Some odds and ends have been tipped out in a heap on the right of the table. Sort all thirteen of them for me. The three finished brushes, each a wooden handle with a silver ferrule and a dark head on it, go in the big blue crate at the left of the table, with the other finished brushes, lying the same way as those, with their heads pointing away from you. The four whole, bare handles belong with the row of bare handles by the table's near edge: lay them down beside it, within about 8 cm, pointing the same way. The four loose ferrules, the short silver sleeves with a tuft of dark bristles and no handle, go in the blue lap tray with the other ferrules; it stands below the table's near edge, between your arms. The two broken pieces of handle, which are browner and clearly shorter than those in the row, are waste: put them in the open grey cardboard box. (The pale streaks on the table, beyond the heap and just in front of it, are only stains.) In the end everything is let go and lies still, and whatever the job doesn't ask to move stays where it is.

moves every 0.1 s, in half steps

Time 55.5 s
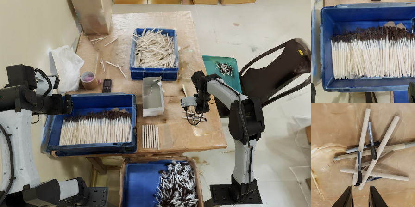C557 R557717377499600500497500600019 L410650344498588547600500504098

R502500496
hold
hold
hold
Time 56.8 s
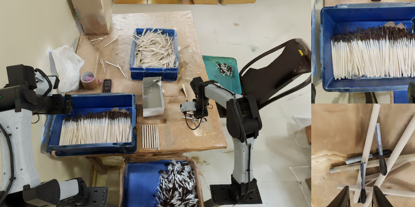C557 R557727376500600498497502600025 L410650344498588547600500504098

R492536499
R492538495
R493530493
R493522493
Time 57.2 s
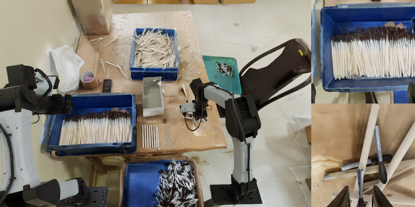C557 R557730376500600499497501600025 L410650344498588547600500504098

R493516493
R495516493
R495516491
R495514491
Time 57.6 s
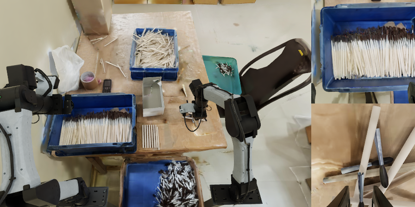C557 R557731376500600499497501600025 L410650344498588547600500504098

R496508496
hold
hold
hold
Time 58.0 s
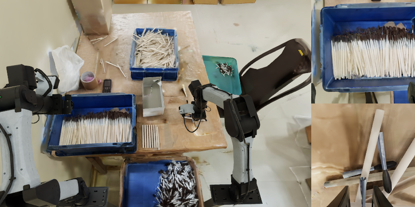C557 R556732375500600499497501600025 L410650344498588547600500504098

hold
R502500500500500500495
R502500500500500500495
R502500500500500500494
R502500500500500500494
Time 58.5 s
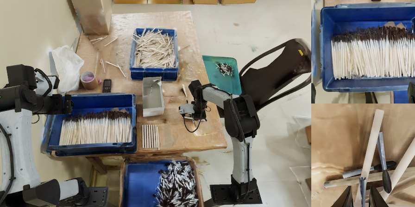C557 R556732375500600499497501600018 L410650344498588547600500504098

R502500500500500500494
R500500500500500500494
R500500500500500500495
R500500500500498500495
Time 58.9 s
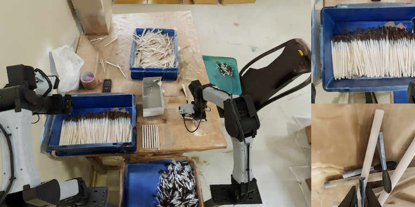C557 R556732375500600499497501600009 L410650344498588547600500504098

R500500500500500500495
R500500500500500500495
R500492500
R502484500
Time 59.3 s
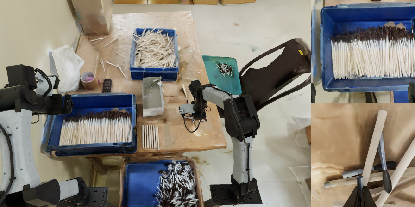C557 R556732375500600499497501600004 L410650344498588547600500504098

R502460500
R504436498500498500507
R493410489
R480390480
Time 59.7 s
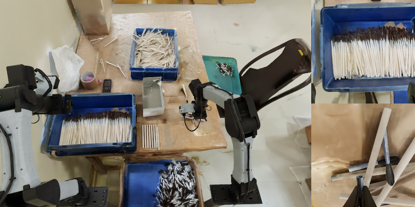C557 R556728374500600496497504600004 L410650344498588547600500504098

R475400471506500503500
R469420471506500503500
R478448478
R489468485
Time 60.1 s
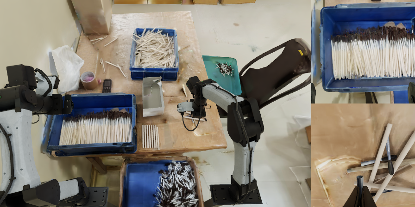C557 R552720371500600498496502600004 L410650344498588547600500504098

R499474492
R501474494
R501474494
R498476496
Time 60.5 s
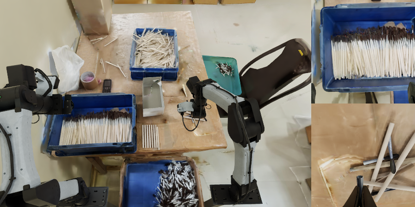C557 R553719370500600498497502600004 L410650344498588547600500504098

R498480498
R498490498
hold
hold
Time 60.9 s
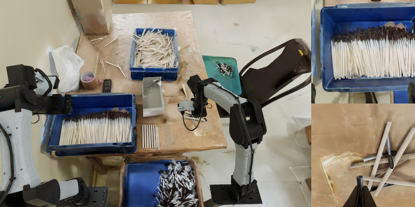C557 R553717370500600499497501600004 L410650344498588547600500504098

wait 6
R489504489
R478504476502500502500
R447504443501502508500
R423496422505506513500
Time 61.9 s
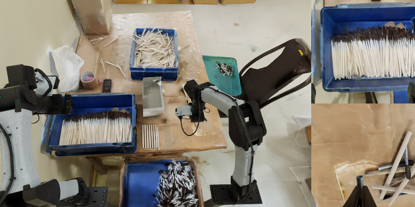C557 R549719362500600495496505600004 L410650344498588547600500504098

R397492406508508519500
R385494399510512521500
R379498396510514523500
R379502396508518523500
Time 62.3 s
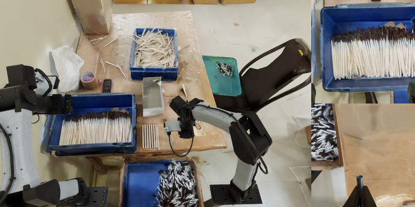C557 R532719341493600496495503600004 L410650344498588547600500504098

R377514402508520523500
R377526404506520525500
R380554414506522525500
R381572422506522525500
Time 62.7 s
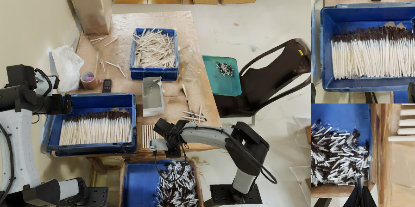C557 R515725320486599498497502600004 L410650344498588547600500504098

R387602441506520523500
R394630454504518518500
R410654473504518516500
R417660486504516516500
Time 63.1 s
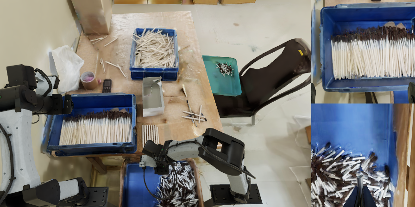C557 R503746309483599497501503600004 L410650344498588547600500504098

R422654499508514519500
R423646503508510519500
R421624508510508521500
R418608512512506521500
